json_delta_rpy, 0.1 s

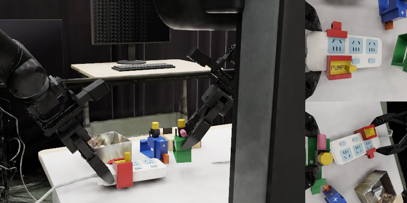R 202 -43 91, 21 56 -80, 93 -37 -2, 48. L 231 150 25, -1 -57 -82, -100 2 0, 69. Camera -599 405 400, 89 -40 -21, -41 -91 0

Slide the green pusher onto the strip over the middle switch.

{"right": {"position": {"x": -1.9, "y": 4.0, "z": -8.8}, "rotation": {"roll": 1.1, "pitch": -0.4, "yaw": 4.5}, "grip": 0.03}, "left": {"grip": 0.30}}
